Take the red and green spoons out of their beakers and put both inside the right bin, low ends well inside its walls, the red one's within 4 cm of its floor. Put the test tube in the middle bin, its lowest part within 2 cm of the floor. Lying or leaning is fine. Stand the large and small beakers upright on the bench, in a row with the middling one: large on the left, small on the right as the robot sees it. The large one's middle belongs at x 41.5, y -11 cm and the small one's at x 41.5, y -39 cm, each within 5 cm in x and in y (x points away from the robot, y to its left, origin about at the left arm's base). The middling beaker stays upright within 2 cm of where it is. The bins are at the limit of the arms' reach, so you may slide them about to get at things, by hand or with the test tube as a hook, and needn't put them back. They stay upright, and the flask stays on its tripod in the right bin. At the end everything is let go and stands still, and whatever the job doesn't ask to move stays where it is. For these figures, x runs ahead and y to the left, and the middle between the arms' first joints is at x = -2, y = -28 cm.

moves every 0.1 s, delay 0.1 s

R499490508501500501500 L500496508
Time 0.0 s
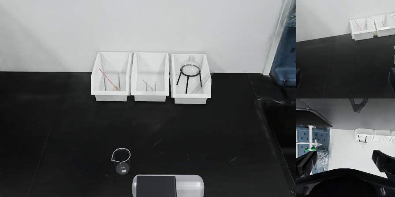C542 R579679343508526596400507506099 L430669348505505600598517495098

R499479515 L500491515500500498500
R499468523503500501500 L500485521501500497460
R501456528507501500500 L501480522502500496460
R503447531510502500500 L502476523503501496460
R503457523509502499500 L502474517504501496477
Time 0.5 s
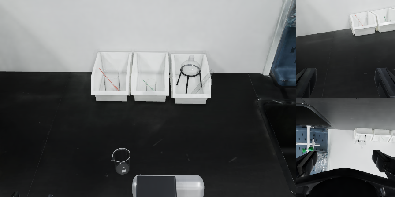C542 R579674349507527596400507505099 L430670354504511599599516494057

R496463527508500501460 L504471519505501494490
R490467533507497502460 L506470522504502493500
R485464540509495503460 L507469526504502491500
R488467531509497502478 L505471521505502493500
R489470533510497502490 L506474521505502493500
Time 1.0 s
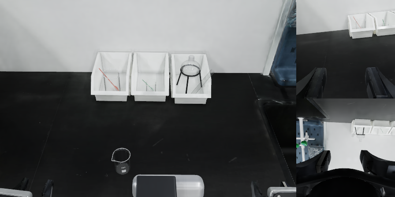C542 R576666359502522597400504501048 L432665361506513599599509493041

R488473538510497503500 L507475523504502494500
R484472544511495503500 L508475527504503494500
R487473534510495503500 L506476521505502495500
R489478533509495502500 L506480520506502497500
R490484533508496502500 L504483519506501498500
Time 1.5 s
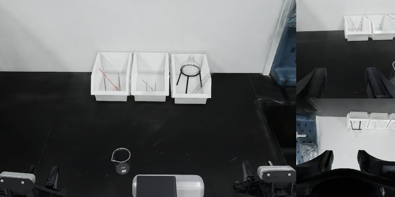C542 R572663371497518598400502497042 L434663368509515598600502491041

R492483533509497502500 L503483520506501498500
R495483530508498502500 L503482518507501498500
R496480524508499501500 L503481515507500498500
R497481521508499501500 L503480513508501499500
R498482518508500501500 L502480512507500499500
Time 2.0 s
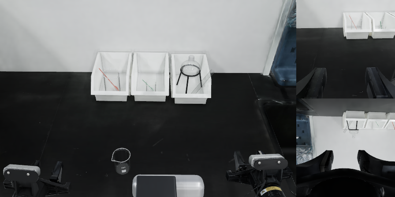C542 R569666381493518598400501492042 L435666374510518598600500490041

R498482516508500501500 L502481511507500499500
R498481515508500501500 L501481510507500499500
R499480515508500501500 L501480510507500499500
R499480514507500501500 L502480510508500499500
R499480513507500501500 L502480510508500500500
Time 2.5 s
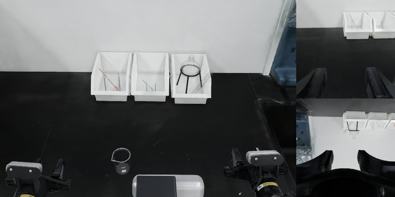C542 R569668386493517598400501492042 L435667377509518598600500490041

R499479511508500501500 L502479508508501500500
R500478509508500501500 L502478506507501500500
R500476507508500501500 L501478505507500499500
R500476506508500501500 L502478504507500499500
R499476506508500501500 L501479504507500499500
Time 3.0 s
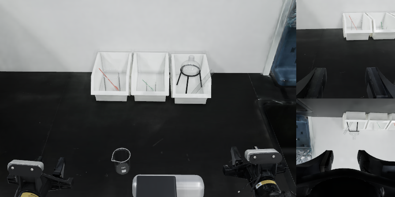C542 R569668388493518598400500492042 L435667378510517598600501490041

R499476506508500501500 L501479504507500499500
R499477506507500501500 L501479504507501499500
R499477506507500501500 L501479504507501499500
R500477506507500500500 L501479504507500499500
R500477506507500500500 L502479504507500499500
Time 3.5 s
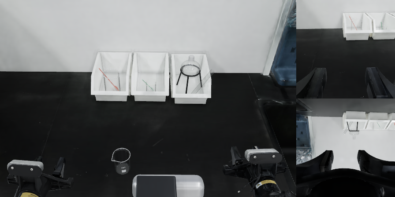C542 R569668388493517598400500492042 L435667378510517598599500490041

R500477506507500501500 L501479504507500500500
R500478506507500501500 L501479504507500500500
R499478506507500501500 L501479504507501499500
R499478506507500501500 L501479504507501499500
R499478506507500501500 L501479504507500499500
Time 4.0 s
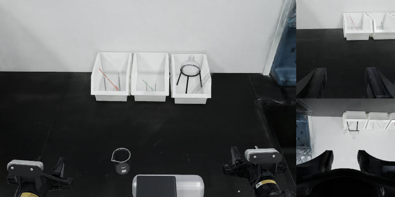C542 R569668388493517598400500492042 L435667378510517598600501490041

R500478506507500501500 L502479504507500499500
R500500500500500500500 L500500500500500500500
hold
R500497501 L500497500
R500490503503500500500 L501491502
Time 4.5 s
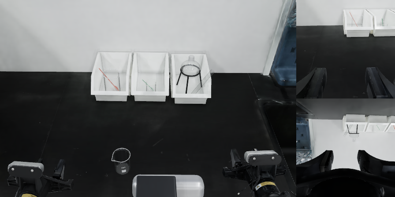C542 R569670387493520598400500492042 L435669378509519598600500490041

R500486504504500500500 L501488502504500500500
R500486503504500500500 L501488502504500500500
R500486503504500501500 L501488502504500500500
R500486504505500501500 L501487502504500499500
R500485504505500501500 L501487502504500499500
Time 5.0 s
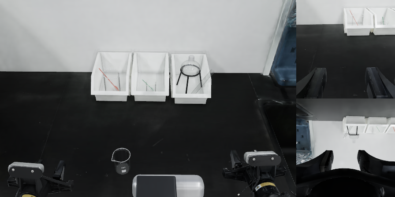C542 R569671387493521597400500492042 L435670378509520598600501491041

R499485504505500501500 L501487502504500499500
R499484504505500501500 L501487502504501500500
R499484504505500501500 L501487502504501500500
R500484504505500500500 L501487502504500499500
R500484504505500500500 L502487502504500499500
R500484504505500500500 L501487502504500499500
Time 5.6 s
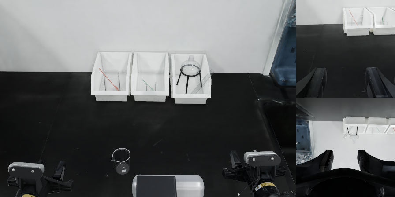C542 R569672387493521597400500492042 L435670378509520598600501490041

R500484504505500501500 L501487502504500499500
R500484504505500501500 L501487502504500500500
R500485503505500501500 L501487502504500500500
R499485503505500501500 L501487502504500500500
R499485503505500501500 L501487502504501499500
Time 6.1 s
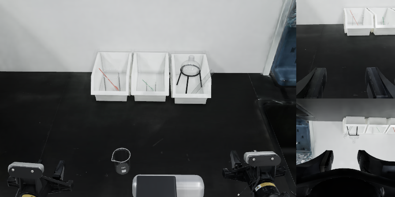C542 R569672387493521597400500492042 L435670378509520598600501491041

R499485503505500501500 L502487502504501499500
R500485503505500500500 L502487502504500499500
R500485504505500500500 L501487502504500500500
R500485504505500500500 L500487503504500500500
R500485503505500501500 L501487503504500500500
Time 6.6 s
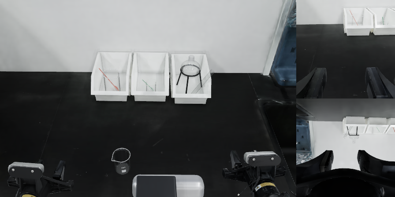C542 R569672387493521597400500492042 L435670378509520598600500491041

R499485503505500501500 L501487502504500499500
R499485503505500501500 L501487502504500499500
R500485503505500500500 L501487502504500499500
R500485504505500500500 L501487503504500500500
R500485504505500501500 L501487502504501500500
R500485503505500501500 L501487502504501499500
R499485503505500501500 L501487502504500499500
R499485503505500501500 L502487502504500499500
R500485503505500500500 L501487502504500500500
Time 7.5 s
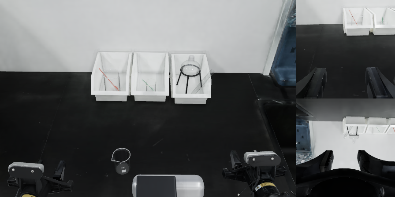C542 R569672387493521597400500492042 L435670378509520598600500490041

R500485504505500500500 L501487502504500500500
R500485504505500500500 L501487502504500500500
R500485503505500501500 L501487502504500499500
R499479513507500501500 L501487504504501499500
R497473524508501501500 L502487505504501499500
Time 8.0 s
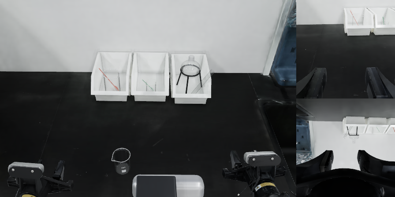C542 R569672387493521597400500492042 L435670378509520598600501491041

R496468536510501501500 L502487506504501499500
R496465542511501501500 L502486506505500500500
R497468539511501501500 L502484507505500499500
R496473537510501501500 L501482507506500500500
R496478534509501501500 L501481507507500499500
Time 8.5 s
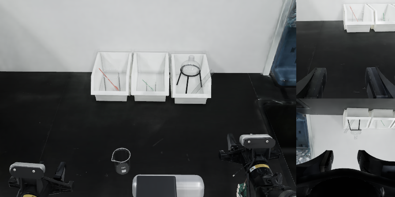C542 R568667400494516598400500494042 L435672378509523597600501490041

R497480531508501501500 L501480507507500499500
R497480526508501501500 L501479507507500499500
R498478520508501501500 L501479506507500499500
R498478516508500500500 L501479506507500499500
R498478513508500500500 L501480507507500499500
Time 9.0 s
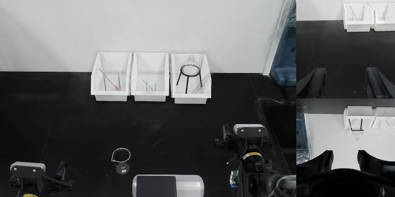C542 R568669411495515599400500495042 L435672378509523597600501490041

R498478512508500500500 L501479507507500499500
R498477511509500500500 L501479507507500499500
R498476511509500501500 L501478507507500499500
R498476511508500501500 L501479506507500499500
R498475510508500501500 L501479506507500499500
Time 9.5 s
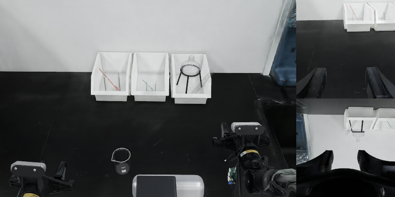C542 R567671414496515599400500496042 L435673379509523597600501490041

R499474507508500501500 L501479506507500499500
R499473505508500501500 L501479506507500499500
R499472503508500501500 L501479506507500499500
R499471503508500501500 L501479505507500499500
R499471503508500501500 L501479505507500499500
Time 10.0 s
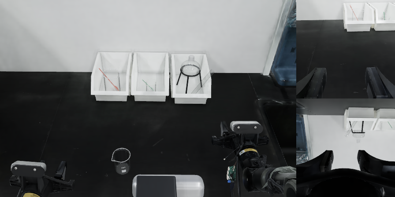C542 R567672416496516599400500496042 L435672379509523597600501490041

R499472503508500501500 L501482504506500499500
R499472503508500500500 L501484503506500499500
R498472503508499500500 L501484503506500499500
R498472502508499501500 L501484503506500500500
R498472502508500501500 L501486503505500500500
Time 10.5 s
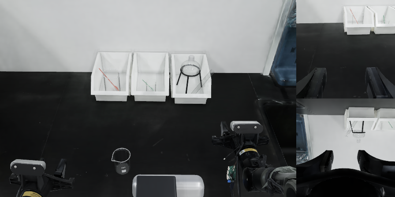C542 R568672416496515599400500496042 L435671380509521597600501491041

R498472503508499500500 L501486503505501500500
R498472503508499500500 L502487502504501499500
R499472502508500501500 L501487502504500499500
R498472502508499500500 L501487502504500499500
R499472503508499500500 L501487503504500500500
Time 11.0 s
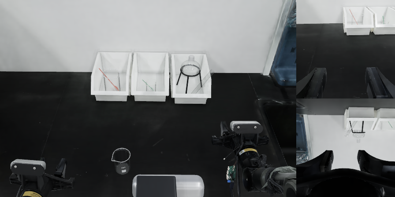C542 R567672416496515599400500496042 L435671380509521597600501490041

R499472503508500501500 L501487503504500500500
R498472502508499500500 L501487502504500500500
R498472502508499500500 L501487502504500499500
R499472503508500501500 L501487502504500499500
R498472503508499500500 L501488502504500500500
R498472502508499500500 L501488502504500500500
R500500500500500500500 L500500500500500500500
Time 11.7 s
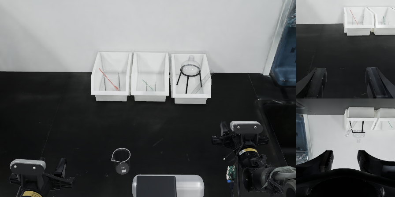C542 R567672416496515599400500496042 L435671380509521597600500491041

hold
R500495500
R500485500504500500500 L500496500
R500481501505500501500 L500496500
R500480501505500501500 L500496500
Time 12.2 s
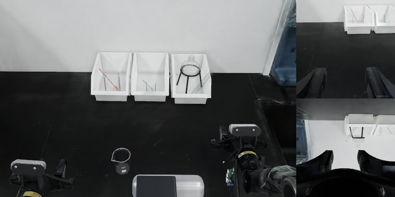C542 R567677416496519598400500496042 L435671380509522597600500491041

R500480501505500501500 L500495500
R499480501505500500500 L501495500
R499480501505500500500 L501495500
R500480501505500500500 L501495500
R499480501505500501500 L500495500
R499480501505499501500 L500495500
R499480501505499501500 L500495500
R499480501505499500500 L500495500
R498480501505499500500 L501495500
R498480501505499500500 L501495500
R498480501505499500500 L500496500
R498480501505499500500 L500496500
R498480501505499500500 L500496500
R498481501505499500500 L501496500
R499484501504500501500 L500496500
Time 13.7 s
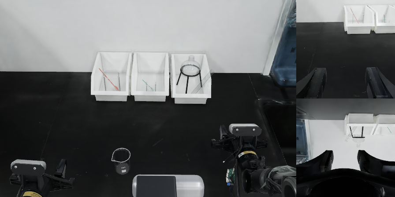C542 R567676415496519598400500496042 L435672380509522597600500491041

R499488501503500501500 L500496500
R500491501 L500496500
R500492502 L501496500
R500492502 L501496500
R500492502 L500496500
R499488512504501501500 L500496502
R498484522506501501500 L500496504
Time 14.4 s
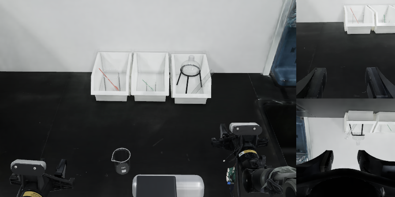C542 R567674415496518598400501496042 L435672380509522597600500491041

R497483528506501501500 L501496505
R497487527505501501500 L501495505
R498490524504501500500 L500492505
R498491520503501500500 L500491505504500500500
R499492515 L501490505504500500500
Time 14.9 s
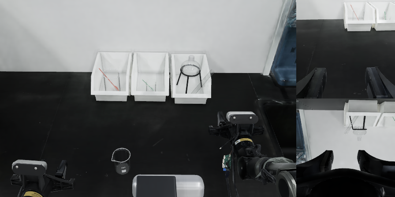C542 R566670426496511599400500496042 L435673380509524597600500491041

R499491512 L501490505504500500500
R499492510503501501500 L500490505503500500500
R499492510503501501500 L501491505503500500500
R499491510503501501500 L501491505503500500500
R499489510504501501500 L501492505
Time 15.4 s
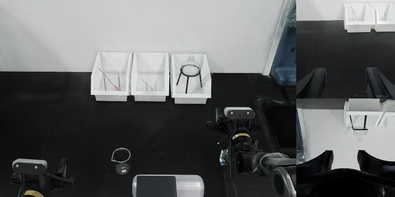C542 R566670430497511599400500497042 L435673381509523597600500491041

R500489509503501501500 L501492505503500500500
R500490506 L501491504503500500500
R500490504 L501490503503500500500
R500491502 L501490503504500499500
R500491502 L501490503504500499500
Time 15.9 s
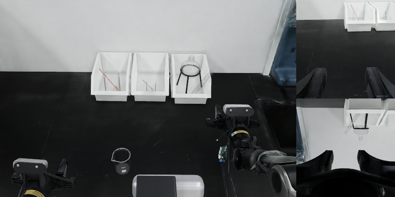C542 R566670432497510599400500497042 L435673382509524597600501491041

R500491501 L501490503503500500500
R500491501 L501491503503500500500
R500491501 L501492503
R500491501 L501492503
R500491501 L501492503
R500492501 L501491503
R500493501 L501491503503500500500
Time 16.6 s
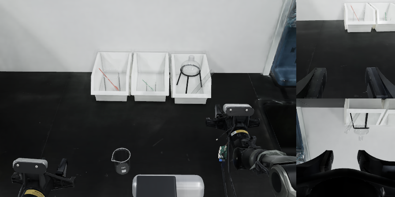C542 R566669433498510599400500498042 L435673382509523597600501491041

R500494500 L501491503503500500500
R500496500 L501491503503500500500
R500496499 L501491503503500499500
R500496499 L501491503503500499500
R500497499 L501492502
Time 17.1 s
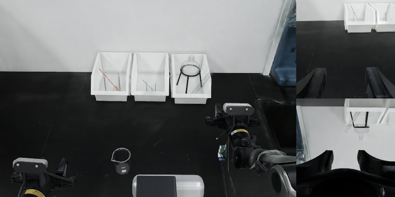C542 R566669433498509600400500498042 L435673382509523597600501491041

R500496499 L501493501
R500496500 L501493502
R500497499 L501494502
R500497499 L501494501
R500497499 L501493502
R500497499 L500493502
R501496499 L500493502
R500497499 L500494502
R500497499 L500494502
R500497500 L500493501
R500497500 L500494501
R500497499 L500494502
R500497499 L500494502
R500497499 L500494501
R501497500 L500493501
R500497500 L500494501
R500497500 L500494502
R500498500 L500494502
R500498500 L500494501
R500498500 L500493501
R500498500 L500494502
R500498500 L500494502
R500498500 L500494501
R501498500 L500494501
R500498500 L500494501
L500494502
L500494502
L500494501
L500494501
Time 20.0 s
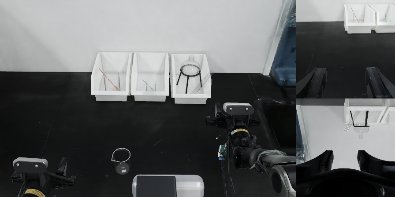C542 R566668433498509600400500498042 L435672382509522597600501491041

L500495501
L501495504
L501495507
L501496509
L501497509
L501496506
L501495503
L500495502
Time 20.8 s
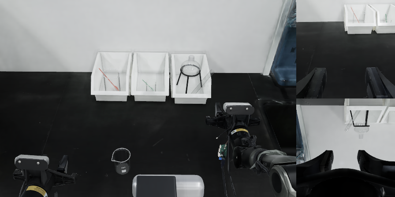C542 R566668433498509600400500498042 L435673384509522597600501491041

L501495502
L500495502
L500495502
L500495501
L500495501
L500495501
L500495501
L500495501
L500495502
L500495501
L500495501
L500496501
L500496501
L500496501
L500496501
L500496501
L500497501
L500497501
L500497501
L500498501
L500498501
L500498501
L500498501
L500498501
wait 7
L500500502
L501500505
L501501507
L501502507
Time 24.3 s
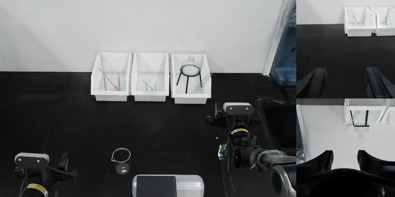C542 R566668433498509600400500498042 L436672386509521597600501491041

L501501504
hold
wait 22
L500501503
L500501506
L500501507
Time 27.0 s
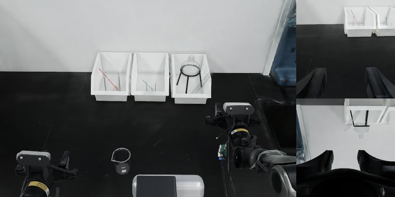C542 R566668433498509600400500498042 L436672388509521597600500491041

L500502507
L500502505
L500501503
hold
hold
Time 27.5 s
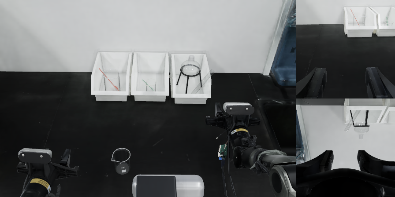C542 R566668433498509600400500498042 L436673390509521597600500491041

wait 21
L500500502
L500501505
L501501507
L501501507
L500501504
hold
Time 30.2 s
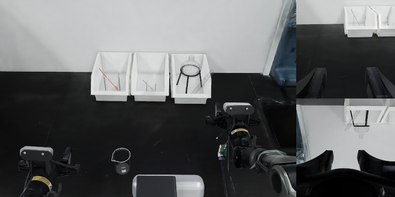C542 R566668433498509600400500498042 L436673392509521597600500491041

hold
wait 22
L501500503
L501500506
L500501507
L500502508
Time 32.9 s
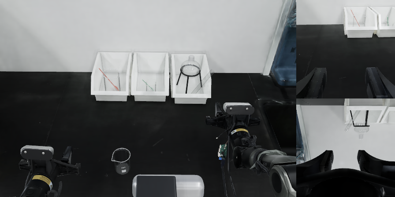C542 R566668433498509600400500498042 L436673393509521597600500491041

L500502506
L500501504
L499500502
hold
hold
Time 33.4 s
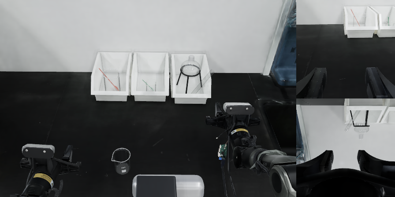C542 R566668433498509600400500498042 L436674394509521597600500491041

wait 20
L500501503
L501502505
L501502507
L500501507
L500500505
